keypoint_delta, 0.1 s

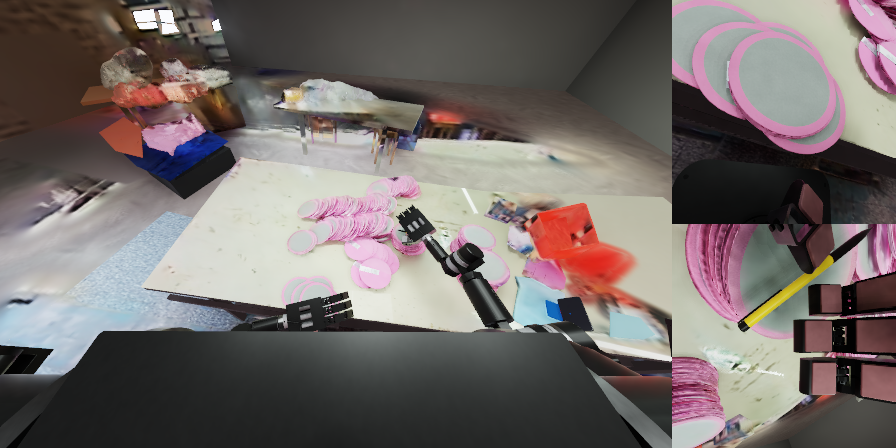R 392 783 624, -51 75 42, 44 -19 88, 10, tips -20 93 159, -32 112 142, -40 119 107, -36 139 83. L -59 868 196, 61 64 -48, -52 -14 -84, 117, tips -32 -93 163, 55 -218 212, 50 -243 185, 46 -260 152. Base. Camera 932, 0 76 65, 100 0 0

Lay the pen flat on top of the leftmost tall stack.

R501501503502499505498501497t501500500m500501500r500500500 L500500500502500504497499496m500500500r501500500 B500500500
